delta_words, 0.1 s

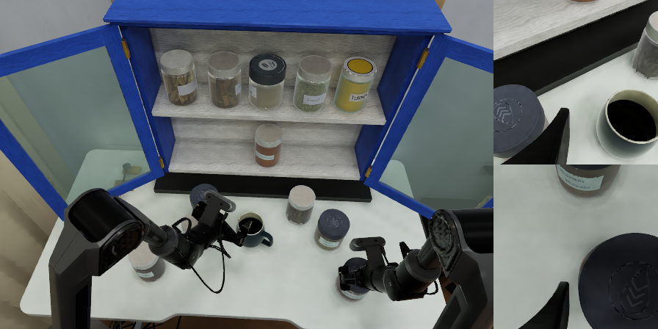R 298 851 315, -4 91 42, 100 0 8, 99. L -37 784 448, 46 53 71, 83 2 -55, 99. Camera 965, 0 79 62, 100 0 0

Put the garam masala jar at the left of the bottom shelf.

R right 2 up 28 near 17 tipnear 1 L right 43 down 3 away 5 tipaway 1 cw 2 tipright 1 open 1
